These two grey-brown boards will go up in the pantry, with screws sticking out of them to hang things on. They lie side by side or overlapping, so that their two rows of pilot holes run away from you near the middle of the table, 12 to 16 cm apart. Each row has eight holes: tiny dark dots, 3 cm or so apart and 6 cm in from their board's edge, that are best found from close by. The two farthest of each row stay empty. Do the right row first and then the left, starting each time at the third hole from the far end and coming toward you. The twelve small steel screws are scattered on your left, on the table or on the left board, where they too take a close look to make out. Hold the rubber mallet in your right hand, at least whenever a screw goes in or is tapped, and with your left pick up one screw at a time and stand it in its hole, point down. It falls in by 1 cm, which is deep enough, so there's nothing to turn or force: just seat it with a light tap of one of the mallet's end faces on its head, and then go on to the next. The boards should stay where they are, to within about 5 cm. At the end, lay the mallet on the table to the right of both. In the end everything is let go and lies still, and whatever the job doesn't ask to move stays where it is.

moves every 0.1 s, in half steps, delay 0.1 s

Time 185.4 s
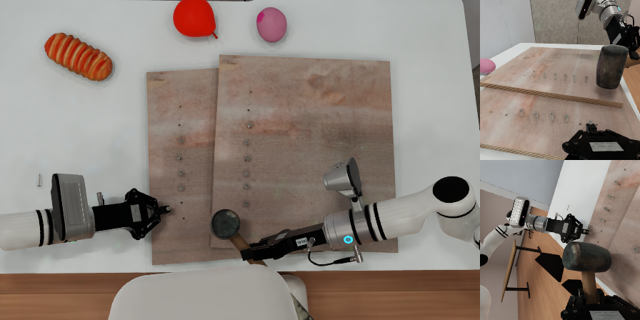C578 R507695253413545478536587535024e600622237 L473710273584552519523500403002e413640213

hold
L511500509
L520502518
L526504521
L526504519
L515504510
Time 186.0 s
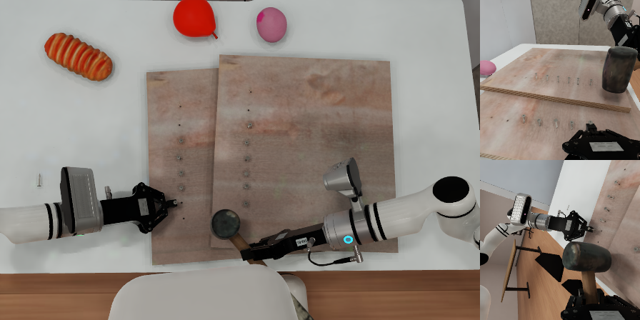C578 R507695253413545478536587535024e600622237 L477711276584551520523500403002e414640215

L506506503
L500508500
L500508500e489494509
L500504502e489494507
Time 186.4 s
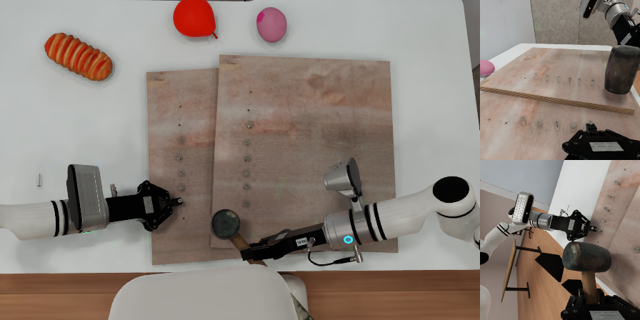C578 R507695253413545478536587535024e600622237 L479712277584551519522500403002e415640217

L494502503
L496502504
L498502502
hold
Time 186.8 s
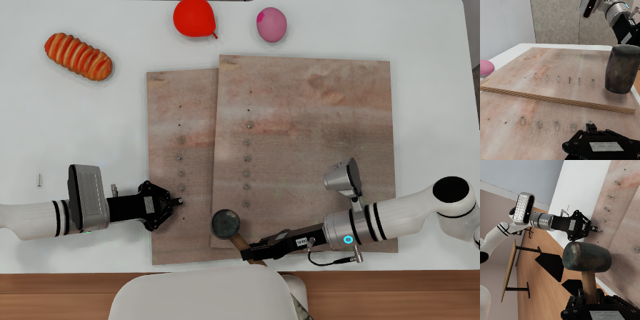C578 R507695253413545478536587535024e600622237 L479712277584551519523500403002e414640217

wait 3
L500502498
hold
L500504498
L500508498
L502508500
L502510500
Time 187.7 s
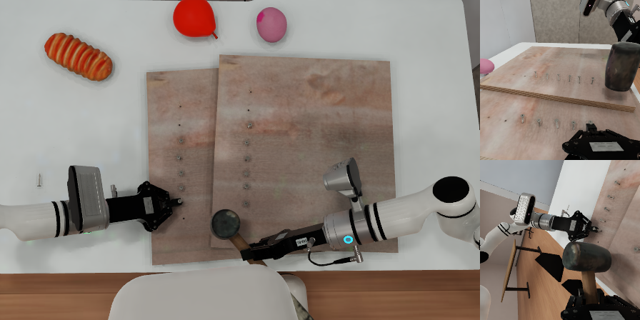C578 R507695253413545478536587535024e600622237 L478713277584551519523500403002e414640218

L500506500
hold
hold
hold
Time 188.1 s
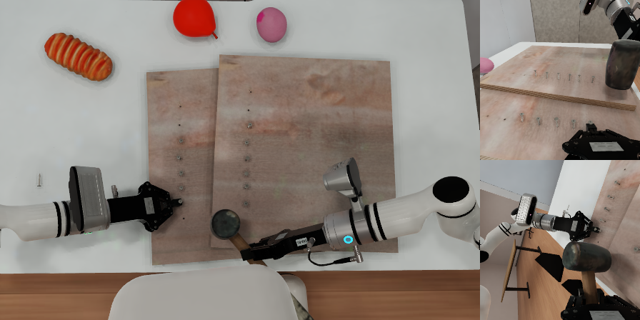C578 R507695253413545478536587535024e600622237 L478714277584551519523500403002e415640219

L500500500500500500517
L500498500500500500516
L494498499500500500513
L488498497
L473484493
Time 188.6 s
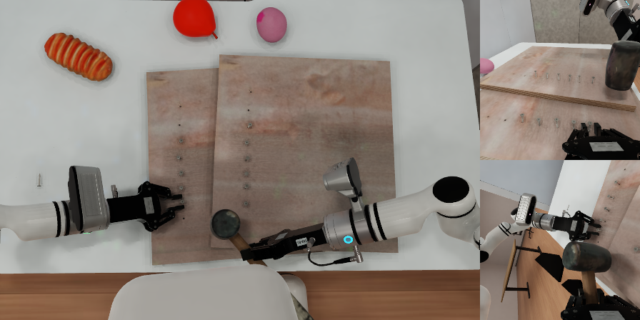C578 R507695253413545478536587535024e600622237 L478714277584551519523500403017e414640218

L461472490
L462474496504502504500
L470482499509504509500
L451478507533516530500
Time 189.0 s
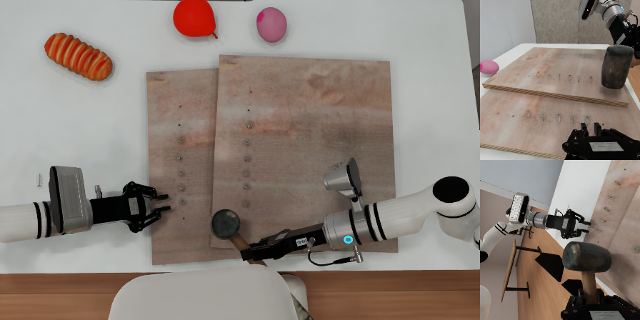C578 R507695253413545478536587535024e600622237 L472709276583552520522503402017e410638214

L425474510553524548500
R487500507 L394476517560532559500
R472500515 L376486515557538566500e443454454
R449500527 L365494520553542570500e445454470
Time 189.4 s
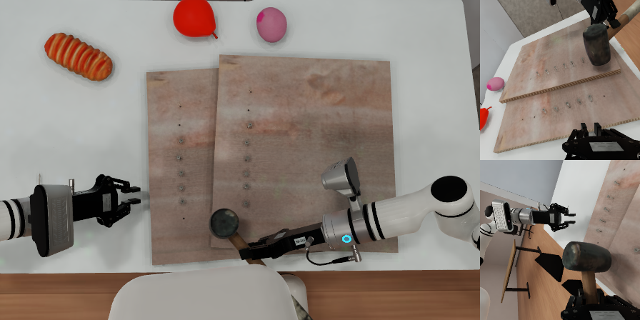C578 R506695254413545478536587534024e598622238 L456704279566569528494542409017e402633205

R434502533500498500490 L361500519549546572500
R434502531 L363508520541550573493
R439504528500496500490 L369514518537552572493
R451508523 L383522520528556573495
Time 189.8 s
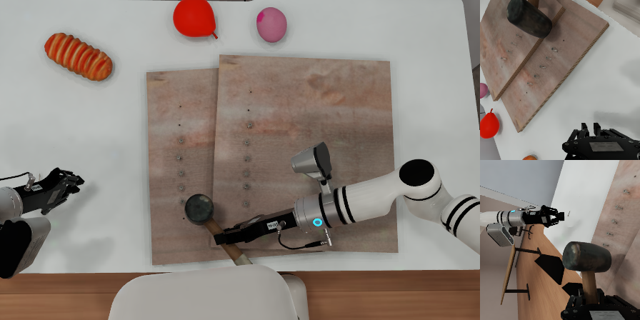C578 R495696260414545478537587534024e591625245 L429705284537585537440552439014e394626202

R456506519 L396528515522554575500e500500500
R468508513498500500490 L426528516516556572500e517520506
R475508511 L453534509509552569500
R485508506 L481526506503534545500
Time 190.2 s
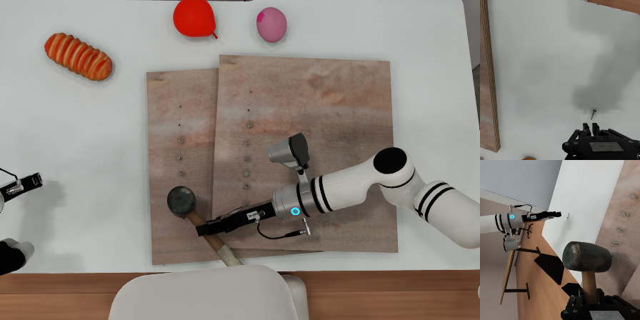C578 R488699263414546477537587533024e584627249 L409711287504591541404515477011e393625202

R490504503 L497516508502516520500
R496500502 L502508502499506506500
R498496502 L504502500
R498494502
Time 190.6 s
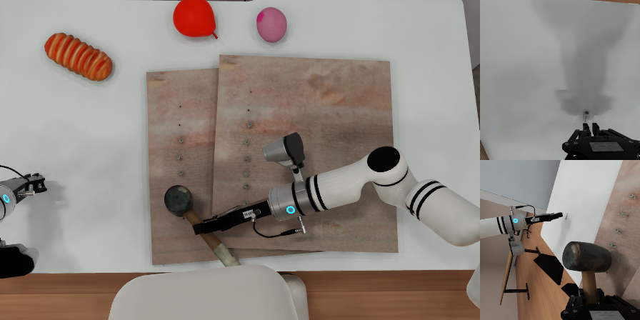C578 R487700264414546476538587533024e582628250 L407714288496591542401500489011e396628203

R498496502
R500498504
hold
hold
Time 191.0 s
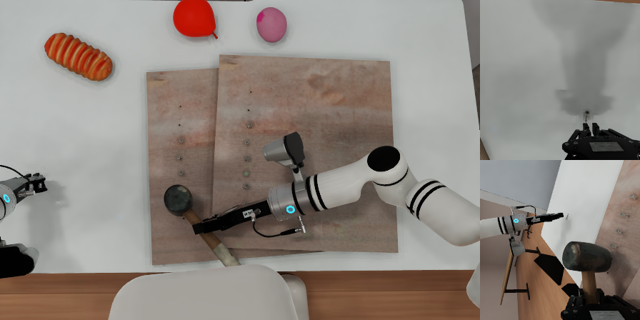C578 R486700264414546477537587533024e582628250 L407714288496591542401500489011e396628203

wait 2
R500504500500498498490
R502510500500500496490
R502514498502500496490
R504516496502500496490
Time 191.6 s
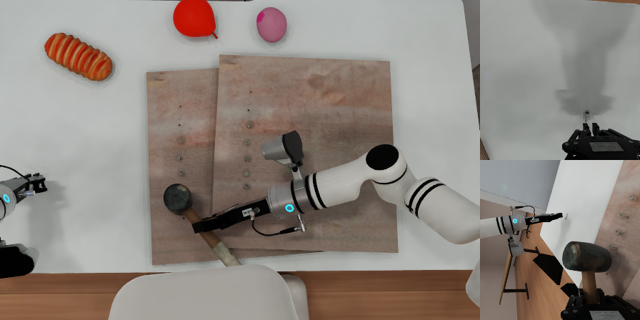C578 R486701264415547477538586534024e581627250 L407714288496591542401500489011e396628203

R504518496501500494490
R500500500500500500490
R500500500
hold
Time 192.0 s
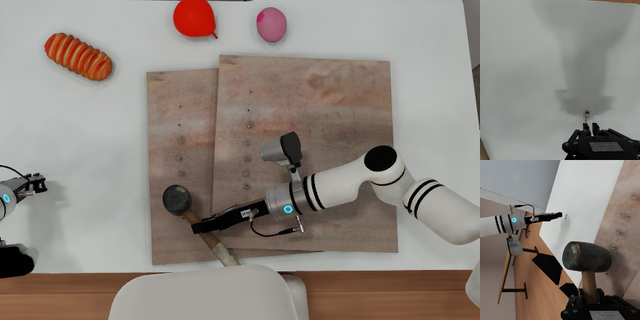C578 R486701264415547477538586534024e581628250 L407714288496591542401500489011e396628203

hold
R502490498498500502490
R502480500495500506490
R504484502
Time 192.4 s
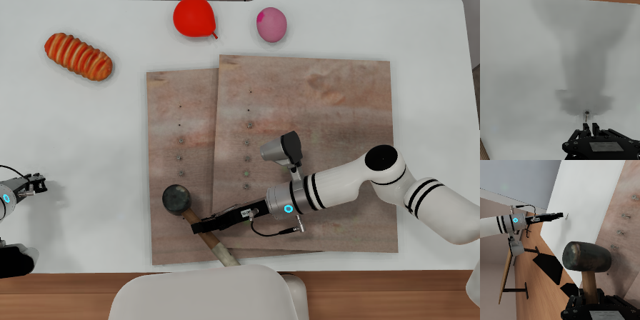C578 R486699264414546476537587534024e582627250 L407714288496591542401500489011e396628203

R504496502
hold
hold
hold
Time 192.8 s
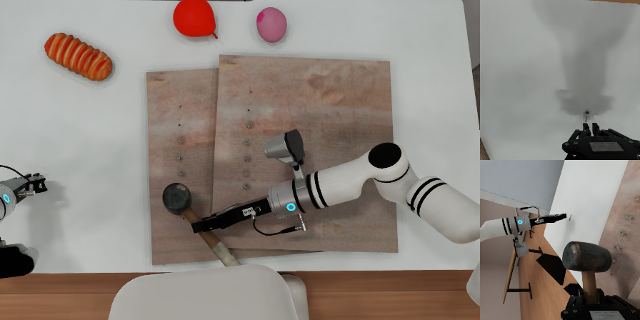C578 R486698264414544476536587533024e582627250 L407714288496591542401500489011e396628204

hold
R506494497500498498490 L500510502
R509486493 L500518504
R535486478502496498490 L502524504500502500500
R556488464 L504522504
R584498447500496496490 L502518500
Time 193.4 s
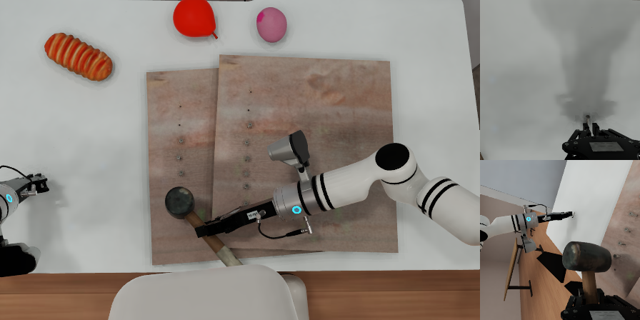C578 R489695261414544474535587534024e587625249 L407717288496591542401500490011e396628204

R595502438 L504516500
R591508439500498496490 L502512498
R578508446498498496490 L502508498
R545504471 L500508496500500500491
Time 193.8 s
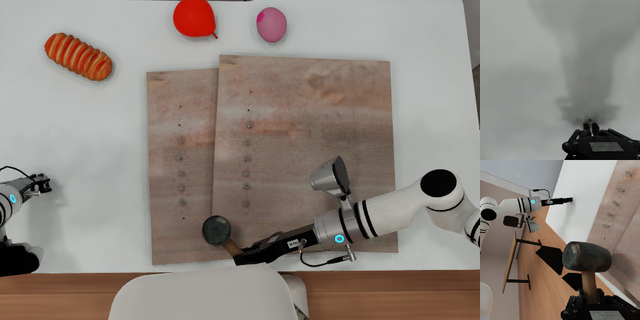C578 R506694250416546472535586536024e599621240 L407719289496590542400500490010e397629204

R517502488 L501508494500500500491e511508493
L499506494
L501506494
L501506494
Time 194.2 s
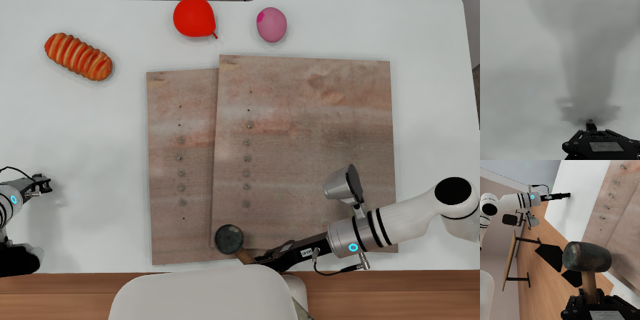C578 R510695247416546472536586536024e601620238 L407720289496590543400500490002e398630204

L501506494
L501506494
L501506494
L501506494
L501506494
L501496494
L501488494
L498480496498496496500
L498478498499494494500
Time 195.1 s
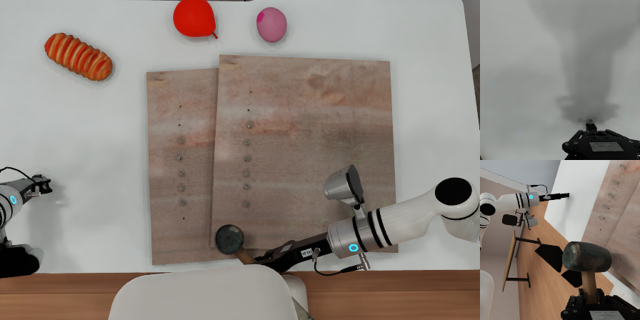C578 R510695247416547472536586535024e601620238 L408718288497590543400501490002e398629203

L513464491497478472499
L530452487497462451499
L551450475490452441500e507500471
L574456464485448434499e523514468
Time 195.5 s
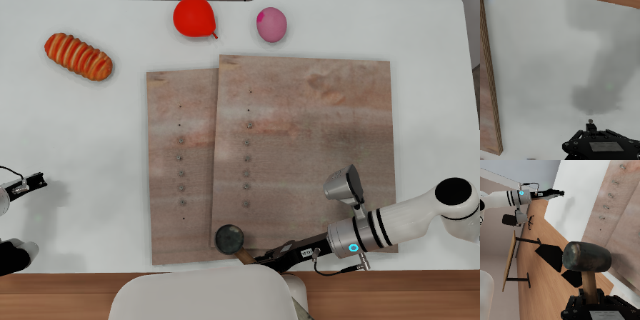C578 R510695247416547472536586535024e601620238 L412709287511590542407524471002e395627201

L607466457479448431499
L614474454475450433499
L624482453469454434499
L628492451465454434500e562538482
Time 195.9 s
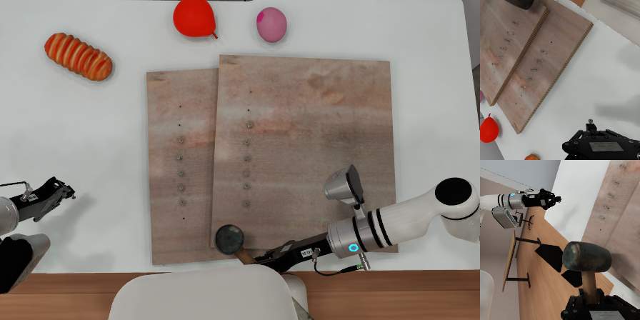C578 R510695247416547472536586535024e601620238 L433702279539585537445553436002e401630196

L627502455459456435499e569542491
L629508455452458437500
L618516464450462440500
L610524469446464440499
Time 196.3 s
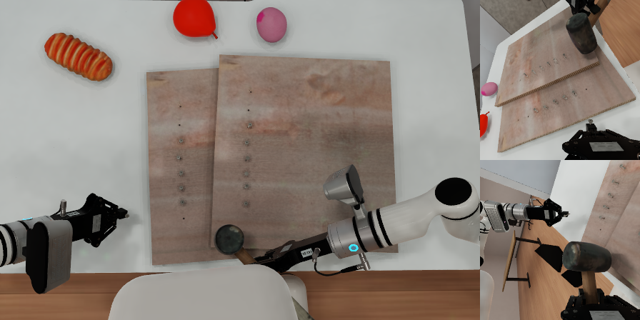C578 R510695247416547472536586535024e601620238 L457703270564571528493542410002e412637195

L585530479447470446499
L565530491449476452500
L540522500467486470500
L524512505485496486499
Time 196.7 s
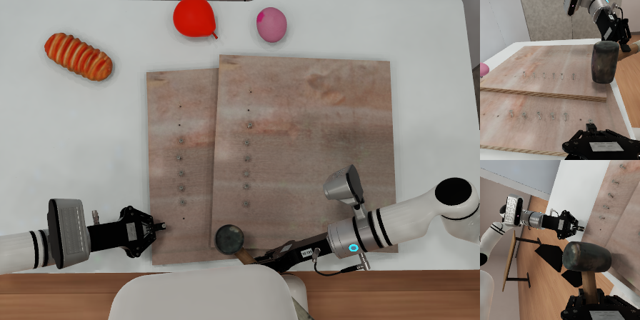C578 R510695247416547472536586535024e601620238 L472710265582554520521504402002e417641203

L510506503496498496499e489498513
L504502500e488496503
L496502502
hold
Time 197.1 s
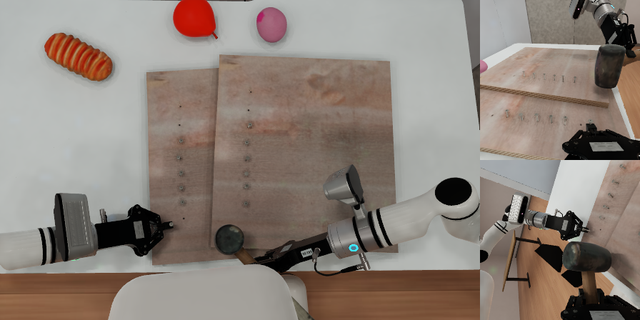C578 R510695247416547472536586535024e601620238 L475711266583552519522500403002e416641206

hold
hold
L510504505
L519506512
L526504517
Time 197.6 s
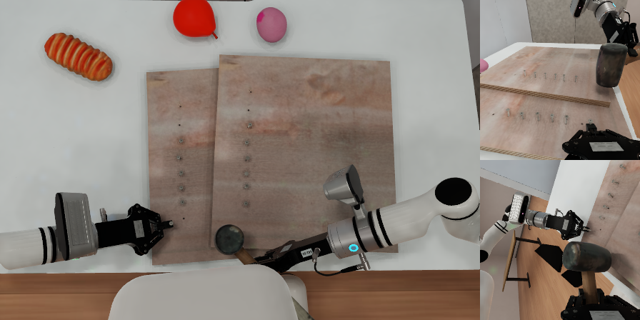C578 R510695247416547472536586535024e601620238 L475711266583552520523500403002e416641206

L526504517
L517504510e493498513
L508504503e487496509
L494508501
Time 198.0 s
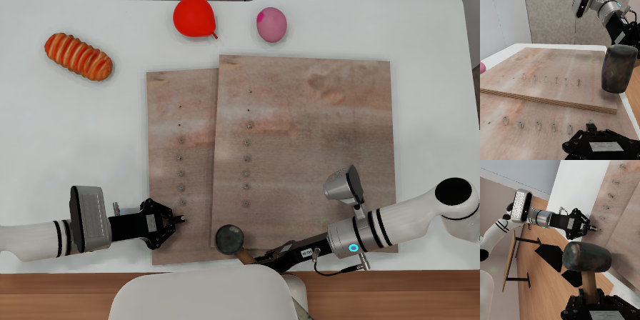C578 R510695247416547472536586535024e601620238 L480712269584552519522500403002e417641209

L498508500
L500504500
hold
hold
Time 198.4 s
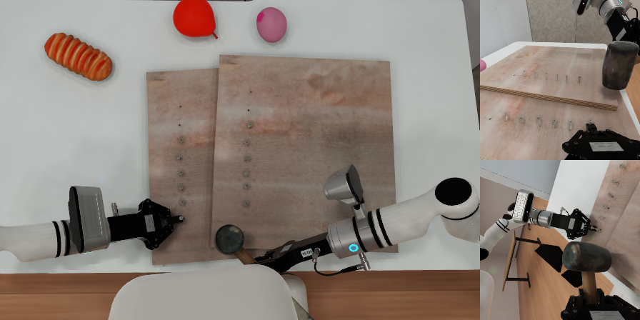C578 R510695247416547472536586535024e601620238 L479713269583552519523500403002e416641209

hold
L504500502
L504500504
L502502502
L500504502
L502504500
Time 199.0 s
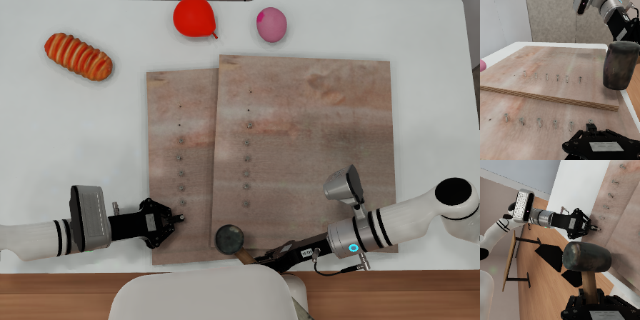C578 R510695247416547472536586535024e601620238 L479713269583552519523500403002e416641210

L502504502e487496509
Le487494507
L496502500
hold
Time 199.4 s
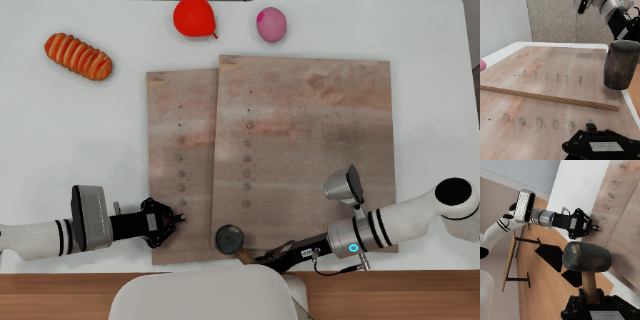C578 R510695247416547472536586535024e601620238 L480714269583552519523500403002e415640210

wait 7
Le489496507
Le489496507
hold
hold
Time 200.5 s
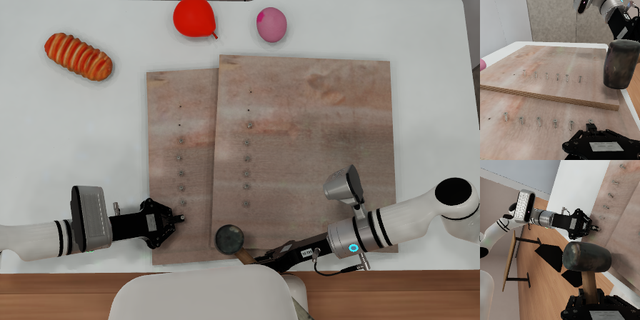C578 R510695247416547472536586535024e601620238 L480714269583552519523500403002e414640210

hold
hold
L500500500500500500516
L498500500500500500516
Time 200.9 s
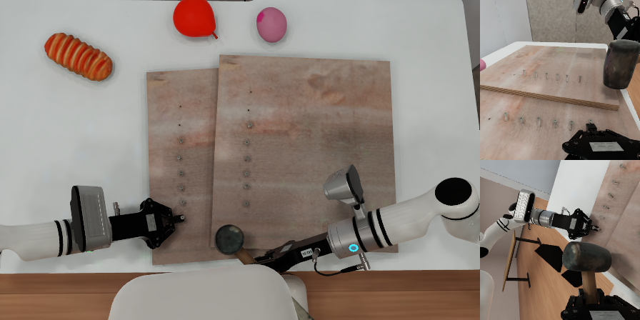C578 R510695247416547472536586535024e601620238 L479714269583552519523500403003e414640210

L494498499500500500513
L490496499
L474484495
L463472490
